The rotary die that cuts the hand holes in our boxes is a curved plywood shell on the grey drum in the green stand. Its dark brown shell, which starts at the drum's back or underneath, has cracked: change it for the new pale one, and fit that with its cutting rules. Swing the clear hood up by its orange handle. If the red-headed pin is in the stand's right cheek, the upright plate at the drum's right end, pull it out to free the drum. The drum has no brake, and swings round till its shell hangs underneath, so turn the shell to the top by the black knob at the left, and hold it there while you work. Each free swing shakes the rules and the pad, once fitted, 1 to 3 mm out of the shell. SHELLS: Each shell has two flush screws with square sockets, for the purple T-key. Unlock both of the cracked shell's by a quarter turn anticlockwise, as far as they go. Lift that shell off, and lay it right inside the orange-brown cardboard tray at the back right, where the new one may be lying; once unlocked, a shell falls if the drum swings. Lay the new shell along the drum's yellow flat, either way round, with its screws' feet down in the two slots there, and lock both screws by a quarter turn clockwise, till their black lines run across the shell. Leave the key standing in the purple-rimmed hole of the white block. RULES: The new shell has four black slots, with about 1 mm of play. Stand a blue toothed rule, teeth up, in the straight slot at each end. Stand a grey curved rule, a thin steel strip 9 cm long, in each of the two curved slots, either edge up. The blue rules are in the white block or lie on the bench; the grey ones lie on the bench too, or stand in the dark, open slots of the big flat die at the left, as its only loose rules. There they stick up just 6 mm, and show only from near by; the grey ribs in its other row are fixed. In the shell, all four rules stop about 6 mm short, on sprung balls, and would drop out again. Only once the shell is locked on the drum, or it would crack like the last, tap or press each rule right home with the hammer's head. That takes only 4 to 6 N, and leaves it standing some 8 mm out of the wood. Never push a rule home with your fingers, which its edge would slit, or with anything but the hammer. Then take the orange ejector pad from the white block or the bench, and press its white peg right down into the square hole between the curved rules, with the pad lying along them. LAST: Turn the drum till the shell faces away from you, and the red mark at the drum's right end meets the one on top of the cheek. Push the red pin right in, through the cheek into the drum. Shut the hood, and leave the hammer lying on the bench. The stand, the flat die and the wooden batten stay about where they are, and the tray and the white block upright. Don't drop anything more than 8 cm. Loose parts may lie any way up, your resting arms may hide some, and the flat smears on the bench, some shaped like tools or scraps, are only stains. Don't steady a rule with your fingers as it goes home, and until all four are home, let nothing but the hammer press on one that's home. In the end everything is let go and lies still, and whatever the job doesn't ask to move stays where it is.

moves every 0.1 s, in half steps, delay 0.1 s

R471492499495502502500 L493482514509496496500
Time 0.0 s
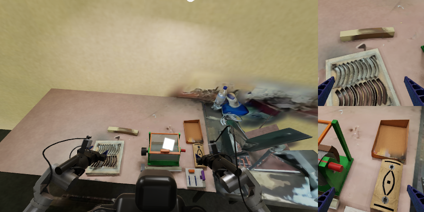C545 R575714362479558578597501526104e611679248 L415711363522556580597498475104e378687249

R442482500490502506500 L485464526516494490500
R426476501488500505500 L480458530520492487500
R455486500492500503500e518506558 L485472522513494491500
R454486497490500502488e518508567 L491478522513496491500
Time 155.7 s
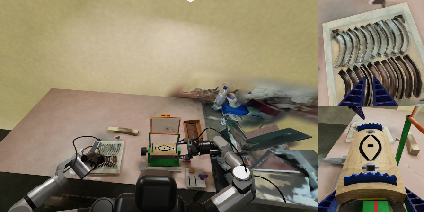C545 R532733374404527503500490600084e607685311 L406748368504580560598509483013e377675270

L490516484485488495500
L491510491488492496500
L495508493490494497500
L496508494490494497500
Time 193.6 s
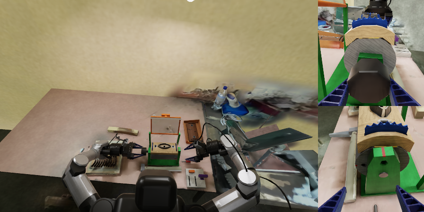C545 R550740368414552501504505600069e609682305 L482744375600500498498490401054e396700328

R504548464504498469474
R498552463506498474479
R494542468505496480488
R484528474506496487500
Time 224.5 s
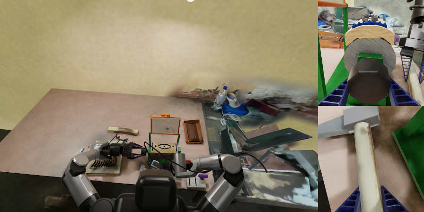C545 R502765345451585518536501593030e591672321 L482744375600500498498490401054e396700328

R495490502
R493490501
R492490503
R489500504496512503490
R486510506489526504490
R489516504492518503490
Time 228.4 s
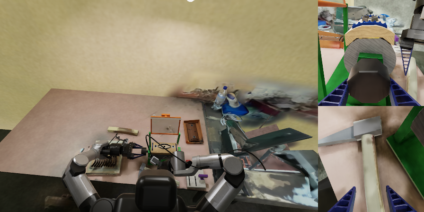C545 R500759346452585520548507588045e591669320 L482744375600500498498490401054e396700328

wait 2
R529488501500496500500
R555478501501490498500
R568474502501490498500
R540486500
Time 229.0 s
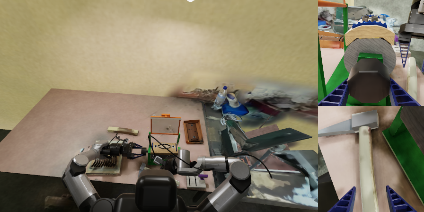C545 R508755345452586518543506590045e597670314 L482744375600500498498490401054e396700328

R541490503500496500496
R558488500500492500500
R572486504502492501500
R543492503
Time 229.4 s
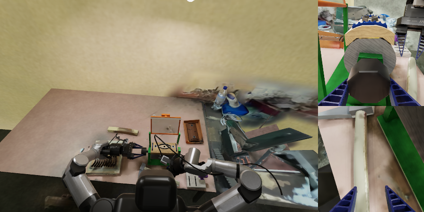C545 R517753345451586516539505592042e604671306 L482744375600500498498490401054e396700328

R542492505501496498500
R559490503501490498500
R572488507501492498500
R544494506
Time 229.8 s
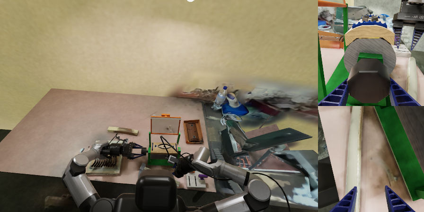C545 R530750345451586513532504595042e610674296 L482744375600500498498490401054e396700328

R543494508502494501494
R560492505502488501494
R575488511501490498500
R544494506
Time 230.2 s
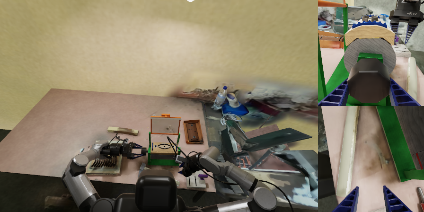C545 R541748346450586511525502597036e613676289 L482744375600500498498490401054e396700328

R546498507500494500500
R560498505500486500500
R568498511502488501500
R546500507502494501500
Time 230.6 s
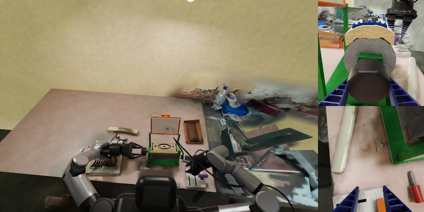C545 R552747348450586507516501599036e614677286 L482744375600500498498490401054e396700328

R538504505500494500500
R533506505501490498500
R532508507501492498500
R527508504500492500500
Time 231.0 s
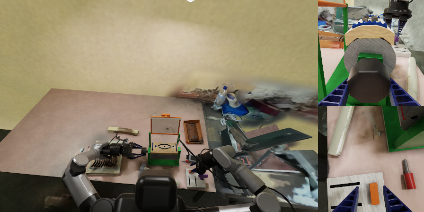C545 R559748349450586505510500599036e615677284 L482744375600500498498490401054e396700328

R521506504
R517504502500496500500
R513504502
R513504502500496500500
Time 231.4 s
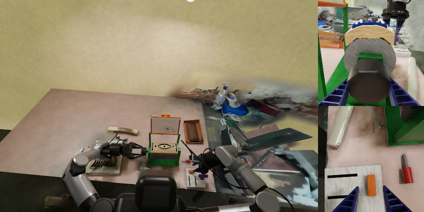C545 R563748349450586503506499600036e615678285 L482744375600500498498490401054e396700328

R513504502
R513504502498496499500
R511506501
R506504501
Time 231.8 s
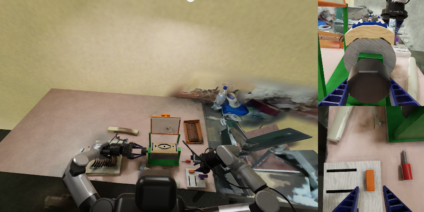C545 R565749350450586502503500600036e615678285 L482744375600500498498490401054e396700328

R503504499
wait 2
R498522499
R495542497
R492546494
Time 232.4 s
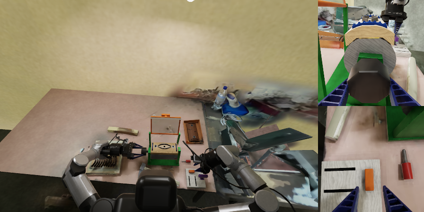C545 R565751350450586502503500600036e615678286 L482744375600500498498490401054e396700328

R491540496
R492534498
R495532497
R498518499
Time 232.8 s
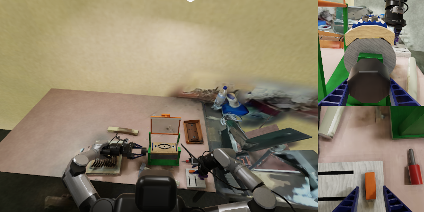C545 R564759350450586502503500600036e615679287 L482744375600500498498490401054e396700328

R498506499
R500502500503498499464
R500502500503498499464
R500500500500500500478
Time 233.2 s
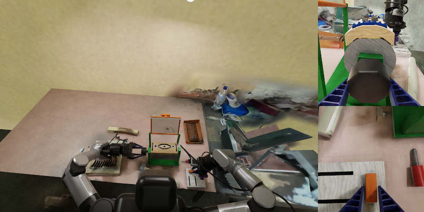C545 R564761349450587502502500600019e615679288 L482744375600500498498490401054e396700328

R501500503500500500485
R501500503500500500485
R500500500500500500485
R500482500
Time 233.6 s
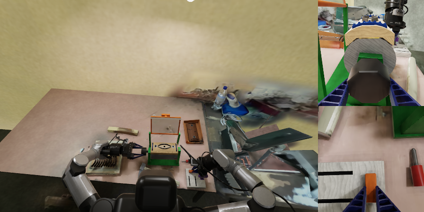C545 R564760349450587502502499600015e615679287 L482744375600500498498490401054e396700328

R500466500
R499456502
R501456503
R500472504
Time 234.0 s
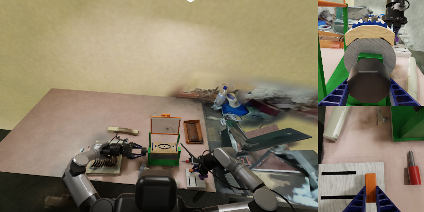C545 R564755349450587501502500600015e615678286 L482744375600500498498490401054e396700328

R500490504
hold
hold
R486474502504500500490 L500500500506500501490
R470448505507500499490 L500502500515500501490
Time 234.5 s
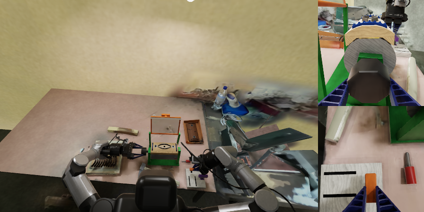C545 R563751349450587502503499600015e615678286 L482744375600500498498491400054e396700327

R461434507509498500490 L500500500518500500490
R476458504506498501490 L500500500512500499490
R470464507506498501490 L500500500512500499490
R459456511504500500490 L499500502516500499490
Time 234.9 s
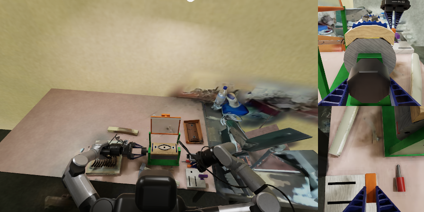C545 R557741351450586506503495600015e614676286 L482744375600500498498501400054e395701327

R448446514507498499490 L499500502518500500490
R467464508505498498490 L499502502513500502490
R464468509504496500490 L499500502513500502490
R452462512504498500490 L499500502518498500490
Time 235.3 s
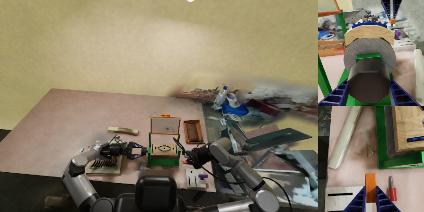C545 R549733353450586509502491600015e612674289 L482744375600500498498512401054e395701327

R443452516 L499500502518498500490
R463468511 L499500502510500498490
R462470513504498500490
R452462516504500500490
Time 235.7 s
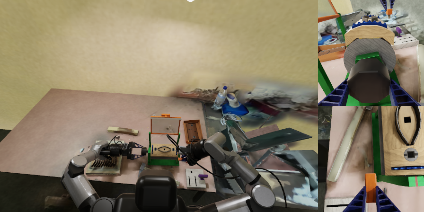C545 R540725355450586510502490599015e609671295 L482744375600500498498521402054e394701326

R441454520506498501490
R462468513
R463472515504500500490
R451468523504500500490
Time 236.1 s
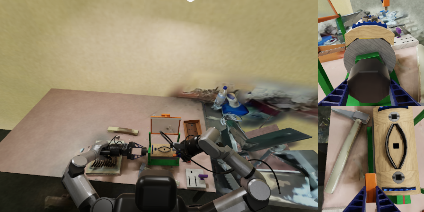C545 R531718358450586512502487599015e605668301 L482744375600499498498521402054e395702326

R442462527506498501490
R461474521
R470494525506500501490
R470508530506500501490e480486513
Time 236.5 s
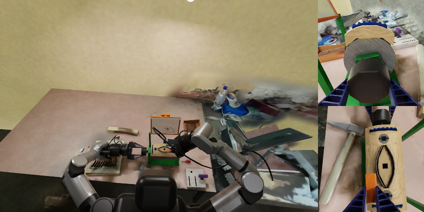C545 R522713362449585515501484599015e599664307 L482744375600499498498521402054e395702326

R471514526504500500490e480488513 Le492506494
R480510522504500500490 Le492506494
R482508518
R486508515503500499490
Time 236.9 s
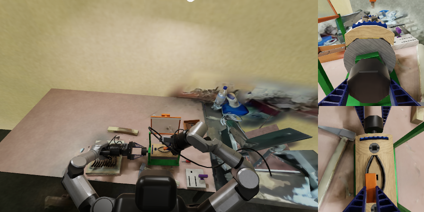C545 R517715367449584517501480598015e596663309 L482744375600500498498522402054e394703326

R489506513
R495508506
R500510504
R501514503
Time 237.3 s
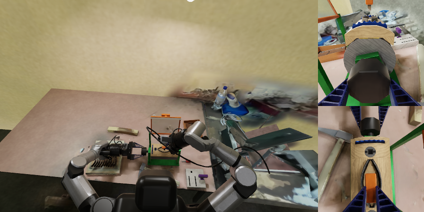C545 R515716369449584518501479598015e594663311 L482744375600500498498522402054e394703326

R500514504
R501514503
R502510501
R500506500
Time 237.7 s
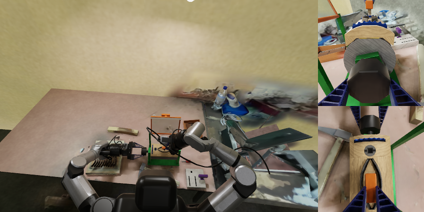C545 R515718370449584518501479598015e595663311 L482744375600500498498522402054e394703326

hold
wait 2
R496506503
R494512504502498501490
R496516503
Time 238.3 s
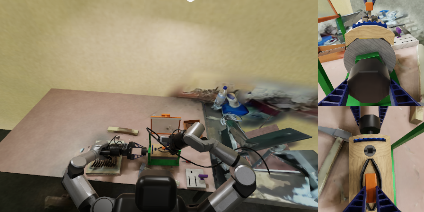C545 R514719370449584519501479598015e595663312 L482744375600500498498521402054e394703326

R499516502
R501514503
R501514503
R501512503
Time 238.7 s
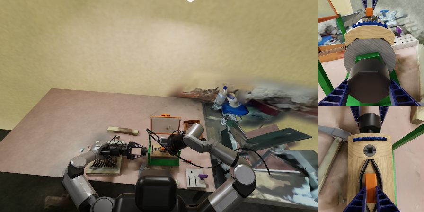C545 R514722370449584519500478598015e595664312 L482744375600499498498521402054e394703326

R501516503
R501514503
R502512501
R502508501
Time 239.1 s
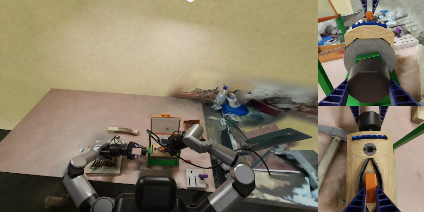C545 R514724371449584519500478598015e595665312 L482744375600499498498521402054e394703326

R502504501
R502504501
R502504501
R502504501
R502504501
R503504499
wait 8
R502504501498500499514
R502504501498500499509
R500502500500502500507
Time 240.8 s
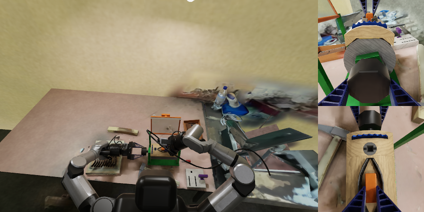C545 R514725371449584518500479598020e595665312 L482744375600499498498521402054e394703326

R498496499
R498494499
R498494499
R497482496
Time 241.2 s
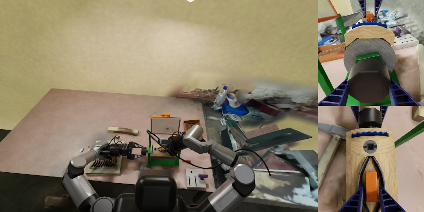C545 R514725371449584519501479598024e595665312 L482744375600499498498521402054e394703326

R496468494
R496458496
R496456496
R497472496
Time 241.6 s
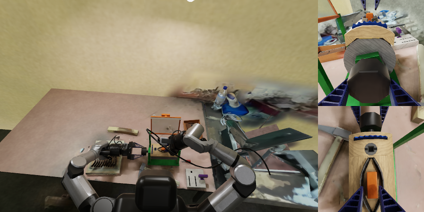C545 R514722370449584519501479598024e595664312 L482744375600499498498521402054e394703326

R496486498
R498494499
R498494499
R498494499
R498494499
R497496501
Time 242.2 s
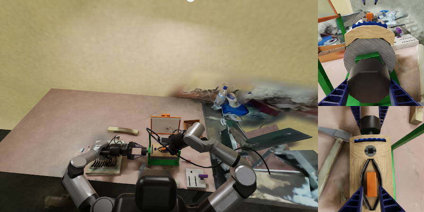C545 R514718370449584519501479598024e595663311 L482744375600499498498521402054e394703326

hold
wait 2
R528494498500496504500 L500500500490500502490
R556488499500492509500 L500500500481500502490
R574488503499494511500 L500500500478500500490
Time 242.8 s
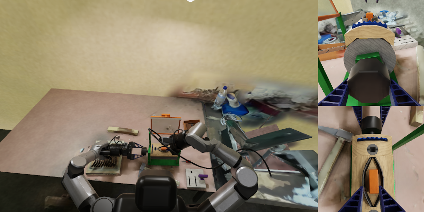C545 R518717369447583518499478598024e597664310 L482744375600500498498516401054e394702326

R547494501498496508500 L500500500487500500490
R546510503498496508500 L501500498487500500490
R556522499500494509500 L501500498479500501490
R572530502499496511500 L501500498475500501490
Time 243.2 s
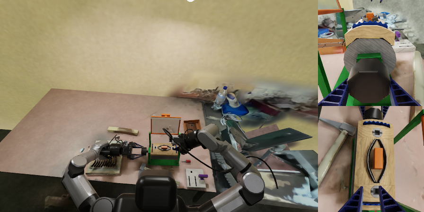C545 R529717369441579515495478597024e603668304 L482744375600500499499504400054e394702326

R545522500499496506500 L501500498485500499490
R544528502496500503508 L501500498487502500490
R550536498496498503507 L501500498480502499490
R564546501494500504500 L501500498478502500490
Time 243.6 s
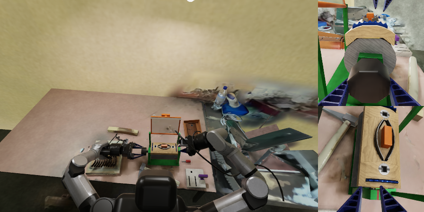C545 R539722369437576513493478597029e608672300 L482744375600500499499490401054e395701327

R543530499 L501500498486500502490
R540536500494504499500 L501500498486500502490
R543546499492504498500 L501500498479502501490
R554558500488504496500 L501500498478502500490
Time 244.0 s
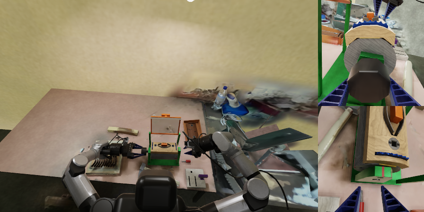C545 R548730369436576510494482598030e610675299 L482744375600500499499477403054e396701327

R536536500493502496500 L501500498487502500490
R531540500493504496505 L501500498487500500490
R536554500489506495505 L501500498480500499490
R541564498487508494500 L501500498478500500490
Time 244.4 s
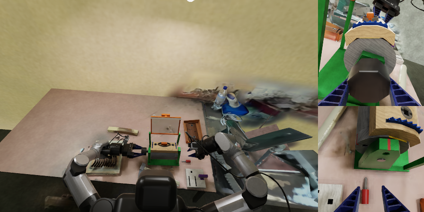C545 R556738369438578507496488599034e610676299 L482744375600500499499464407054e396701328

R527542500493504496500 L501500498485502499490
R518538500493502496500 L501500498488502501490e498508499
R513538502493502496500 L501500498488502501490e496508496
R512538499495502497500 L501500498489500499490
